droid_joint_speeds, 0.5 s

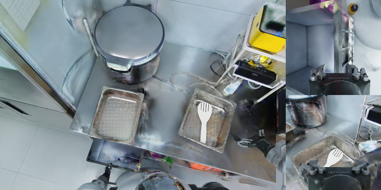R joints -144 48 110 121 54 -32 -50, 293 -458 817, 72 32 -62, 38 -92 -3, 102. L joints 106 -52 -1 -94 60 19 13, 161 249 288, 45 -12 -88, -86 22 -47, 64. Camera 65 41 1821, 39 -2 -92, -3 -100 1

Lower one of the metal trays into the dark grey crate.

[0.00, 0.00, 0.00, 0.00, 0.00, 0.00, 0.00, 0.00, 0.10, 0.11, -0.05, -0.17, -0.03, 0.03, 0.05, 0.37]
